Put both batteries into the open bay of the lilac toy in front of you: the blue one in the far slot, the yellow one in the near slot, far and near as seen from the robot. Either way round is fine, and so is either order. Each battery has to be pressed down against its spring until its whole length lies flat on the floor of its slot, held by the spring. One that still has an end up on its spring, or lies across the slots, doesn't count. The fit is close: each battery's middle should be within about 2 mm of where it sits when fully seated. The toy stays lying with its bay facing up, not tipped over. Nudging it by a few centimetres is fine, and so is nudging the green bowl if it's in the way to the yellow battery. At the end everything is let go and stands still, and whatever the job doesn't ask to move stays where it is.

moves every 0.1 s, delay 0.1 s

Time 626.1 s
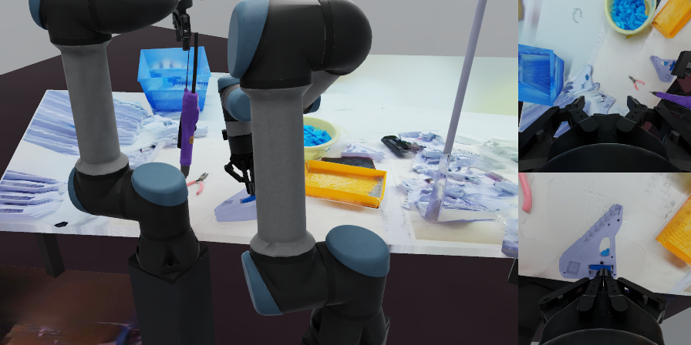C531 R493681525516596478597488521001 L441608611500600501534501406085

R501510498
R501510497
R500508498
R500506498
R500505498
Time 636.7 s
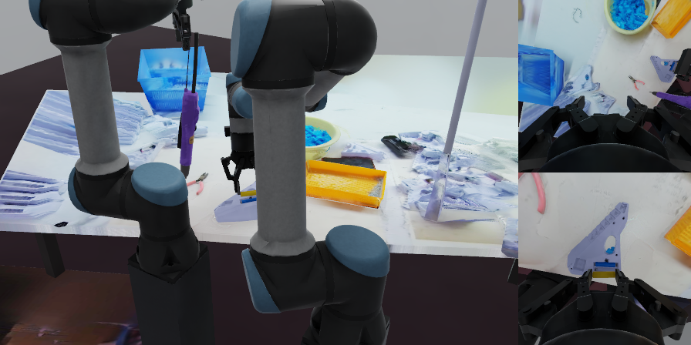C531 R491679524506597476598498519046 L441608611500600501534501406085

R505511498
R505509499499500498490
R505507500500499496490
R504507500500498494490
R502506500501498492490
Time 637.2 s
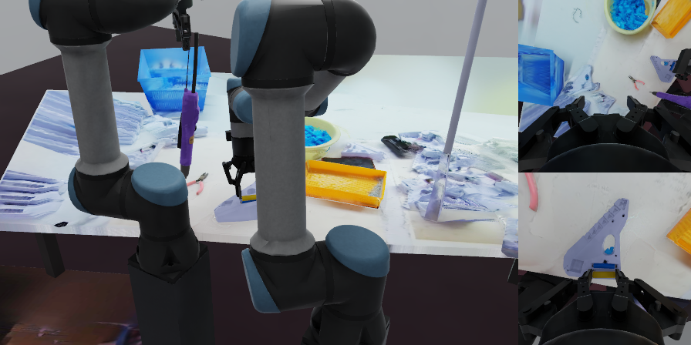C531 R492682523508597476598497519047 L441608611500600501534501406085

R501505500501498492490
R500504500501498493490
R500503501500499495490
R499502501500499497490
R499502502
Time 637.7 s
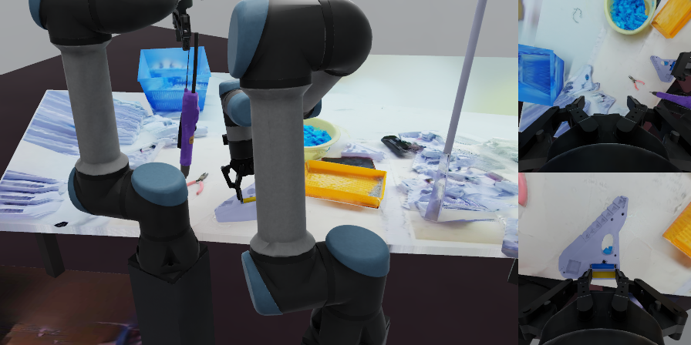C531 R493683522515596477597490521047 L441608611500600501534501406085

R499501502
hold
hold
hold
hold
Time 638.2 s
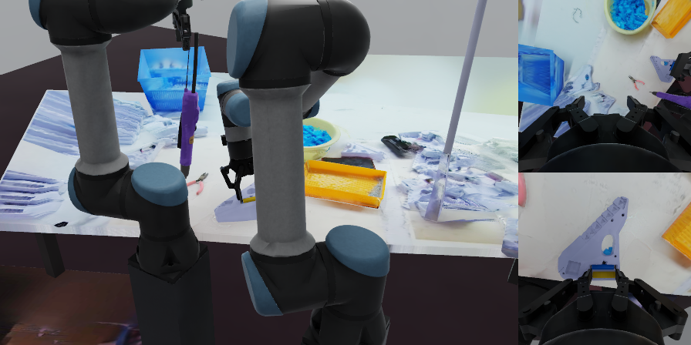C531 R493683523516596477597488521047 L441608611500600501534501406085

hold
hold
R500500499500500500514
R500500499500500500512
R500500499500500500512
R500499499500500500512
